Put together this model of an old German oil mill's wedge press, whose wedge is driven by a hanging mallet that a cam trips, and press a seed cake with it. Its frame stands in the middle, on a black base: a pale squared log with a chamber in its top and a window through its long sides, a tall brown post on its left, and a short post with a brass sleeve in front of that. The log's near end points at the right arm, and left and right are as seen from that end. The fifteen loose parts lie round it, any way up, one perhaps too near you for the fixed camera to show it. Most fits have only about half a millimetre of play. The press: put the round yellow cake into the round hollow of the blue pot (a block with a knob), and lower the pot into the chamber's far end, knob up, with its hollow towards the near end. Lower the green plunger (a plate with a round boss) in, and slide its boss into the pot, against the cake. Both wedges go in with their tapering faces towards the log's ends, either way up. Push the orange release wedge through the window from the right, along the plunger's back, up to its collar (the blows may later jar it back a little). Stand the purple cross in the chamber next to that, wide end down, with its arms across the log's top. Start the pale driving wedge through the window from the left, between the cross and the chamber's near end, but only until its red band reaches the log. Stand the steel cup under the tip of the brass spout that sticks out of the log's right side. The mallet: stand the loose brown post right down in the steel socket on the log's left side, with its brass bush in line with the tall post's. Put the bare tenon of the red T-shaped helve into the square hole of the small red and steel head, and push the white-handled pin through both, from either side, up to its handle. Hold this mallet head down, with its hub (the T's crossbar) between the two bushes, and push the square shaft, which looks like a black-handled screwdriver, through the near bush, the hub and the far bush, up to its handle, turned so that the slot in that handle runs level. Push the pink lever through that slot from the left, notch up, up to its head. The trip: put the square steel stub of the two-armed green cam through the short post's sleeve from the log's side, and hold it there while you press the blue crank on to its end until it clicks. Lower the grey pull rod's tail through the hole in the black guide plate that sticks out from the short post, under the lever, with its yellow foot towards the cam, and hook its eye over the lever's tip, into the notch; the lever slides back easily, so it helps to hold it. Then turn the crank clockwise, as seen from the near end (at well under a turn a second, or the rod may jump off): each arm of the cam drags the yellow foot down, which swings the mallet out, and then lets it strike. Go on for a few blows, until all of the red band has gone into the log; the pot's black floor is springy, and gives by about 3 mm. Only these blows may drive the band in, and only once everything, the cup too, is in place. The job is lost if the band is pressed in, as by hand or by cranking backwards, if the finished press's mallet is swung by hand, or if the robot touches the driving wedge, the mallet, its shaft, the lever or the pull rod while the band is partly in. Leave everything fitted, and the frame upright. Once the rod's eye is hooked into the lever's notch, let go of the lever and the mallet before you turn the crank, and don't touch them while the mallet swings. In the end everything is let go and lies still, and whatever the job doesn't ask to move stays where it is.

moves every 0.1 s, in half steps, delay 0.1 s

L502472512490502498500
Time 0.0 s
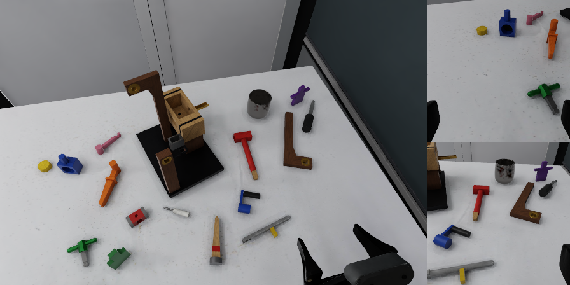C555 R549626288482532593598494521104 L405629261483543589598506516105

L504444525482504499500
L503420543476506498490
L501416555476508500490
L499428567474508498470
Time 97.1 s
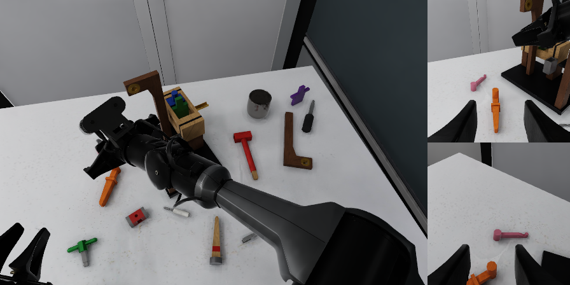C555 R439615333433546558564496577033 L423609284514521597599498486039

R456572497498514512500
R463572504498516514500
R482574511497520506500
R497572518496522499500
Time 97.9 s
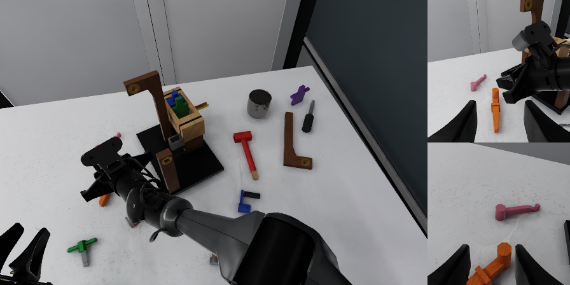C555 R433640334443547567576501565033 L423609284514521597599498486039

R498528512500506498500
R498526510500506498500
R497520508
R497516508
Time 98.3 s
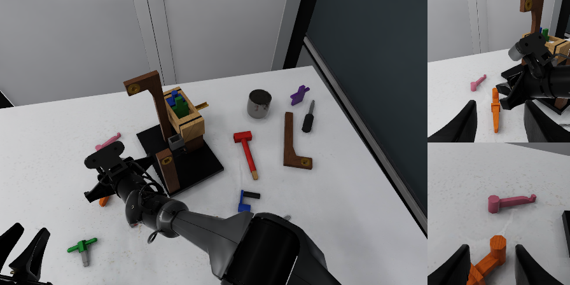C555 R433645336446549569578500562033 L423609284514521597599498486039

R497514506502504500500
R497512506
R497512506500504500500
R497508506
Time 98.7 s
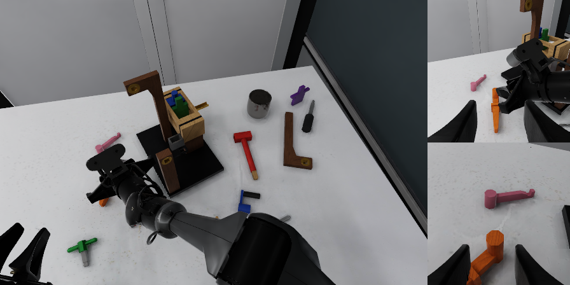C555 R433649337447549569579499561033 L423609284514521597599498486039

R497504504
hold
hold
hold
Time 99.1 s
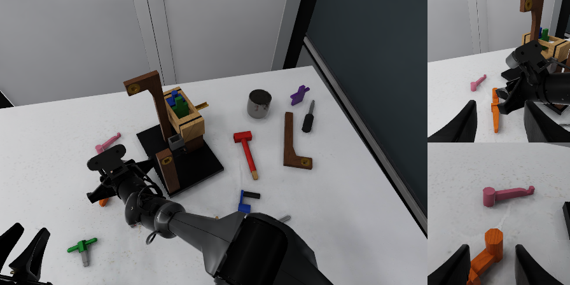C555 R433650337448550569580500560033 L423609284514521597599498486039

hold
R492504511
R484512520
R489510516
R491512517
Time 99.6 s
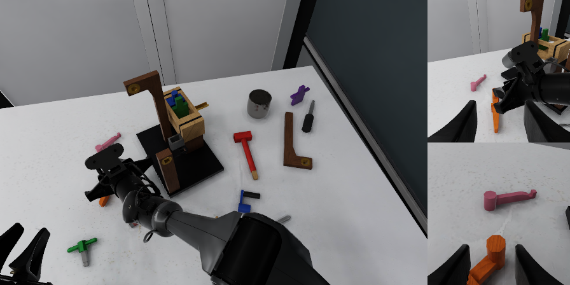C555 R431650339448549570580499560033 L423609284514521597599498486039

R493512519
R490512521
R495510515
R496510511
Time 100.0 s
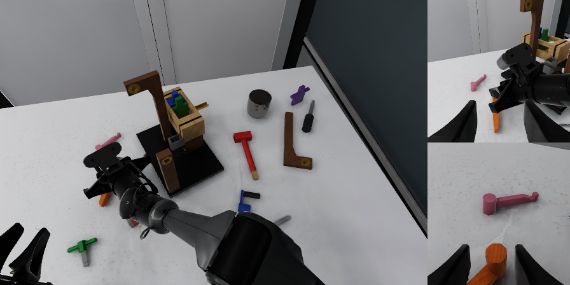C555 R429652341448548571580499560033 L423609284514521597599498486039

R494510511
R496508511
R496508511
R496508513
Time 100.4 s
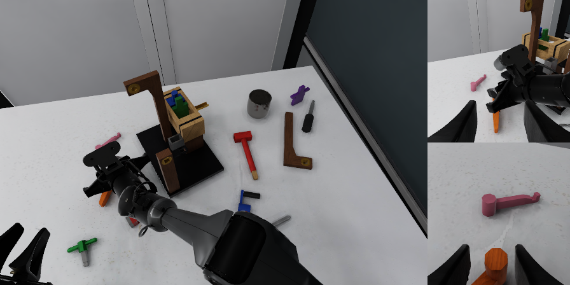C555 R428653343448548571580499560033 L423609284514521597599498486039

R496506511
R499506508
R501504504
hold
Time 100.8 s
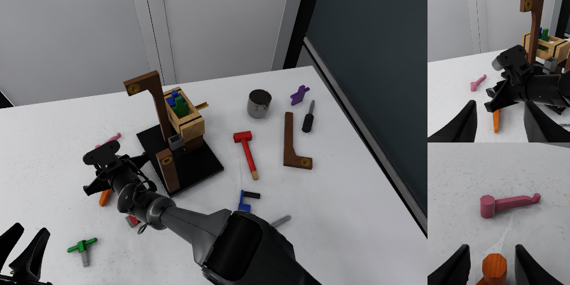C555 R427654344449548571580499559033 L423609284514521597599498486039

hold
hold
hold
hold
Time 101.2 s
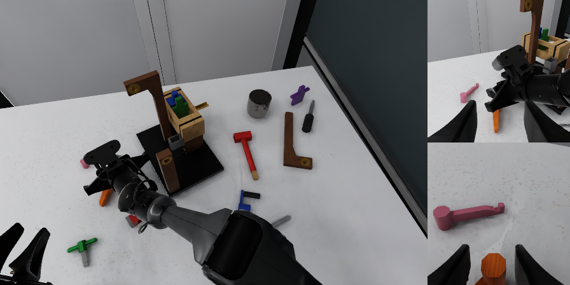C555 R428654344448549570580499560034 L423609284514521597599498486039

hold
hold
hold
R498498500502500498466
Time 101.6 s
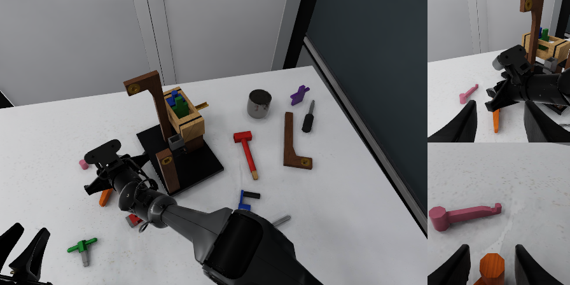C555 R428654344448549570580499560034 L423609284514521597599498486039

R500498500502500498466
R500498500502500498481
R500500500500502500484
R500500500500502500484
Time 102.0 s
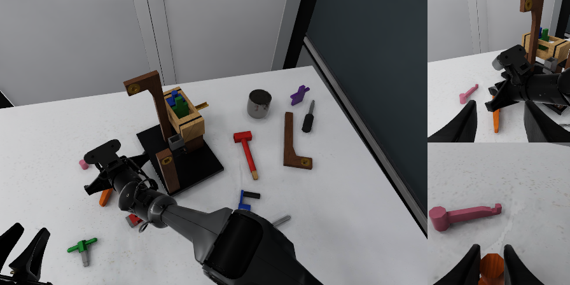C555 R428654344448549570580499560017 L423609284514521597599498486039

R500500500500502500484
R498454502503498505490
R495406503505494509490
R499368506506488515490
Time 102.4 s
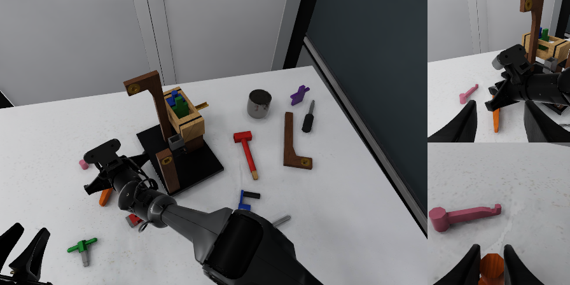C555 R427652344448549570580499560017 L423609284514521597599498486039

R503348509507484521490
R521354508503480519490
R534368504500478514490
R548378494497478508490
